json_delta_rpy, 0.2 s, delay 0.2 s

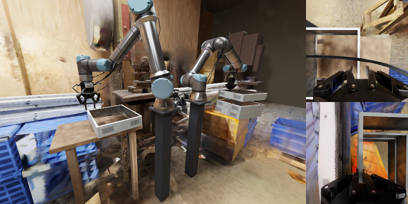R 25 -891 135, -1 3 -100, -96 27 2, 13. L 240 639 141, 0 0 -100, -3 100 0, 47. Camera -612 726 374, 79 -56 -25, -57 -82 0

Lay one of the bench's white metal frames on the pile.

{"right": {"position": {"x": -0.3, "y": 0.3, "z": 0.3}, "grip": 0.00}}
